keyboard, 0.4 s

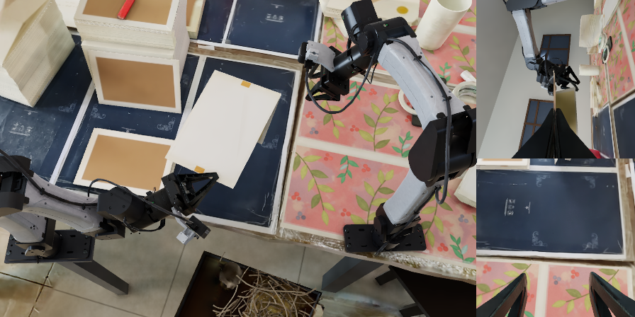R 187 815 581, -56 82 7, 14 1 99, 62. L -44 790 329, 89 -19 41, 17 98 8, 2. Camera 1026, 1 90 43, 100 -1 0

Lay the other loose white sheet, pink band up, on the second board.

R> x1 L> a21 f2 w36 k37 e9 l16 x2
